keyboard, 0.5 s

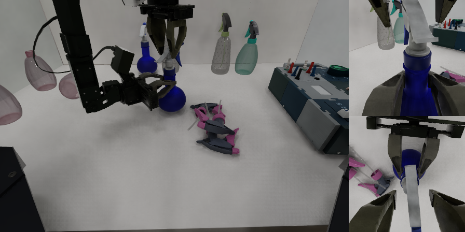R -19 136 459, 0 100 -1, -64 1 77, 44. L -16 223 455, 83 6 56, 56 -1 -83, 27. Camera 310, -1 60 80, 100 1 0

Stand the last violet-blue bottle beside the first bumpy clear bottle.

R> a1 r19 s1 L> a1 f1 x27
